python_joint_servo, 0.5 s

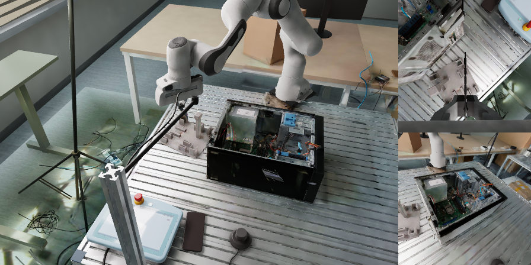R joints -11 37 15 -82 -12 117 -31, 716 4 244, -1 -2 -100, 99 -12 0, 3. Camera 1258 901 988, -44 -62 -65, -82 58 0
arm.servo_j([-0.194, 0.645, 0.269, -1.431, -0.208, 2.043, -0.545])
arm.gripper.move(0.003)

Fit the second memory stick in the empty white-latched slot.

arm.servo_j([-0.150, 0.487, 0.282, -1.688, -0.149, 2.151, -0.290])
arm.gripper.move(0.000)
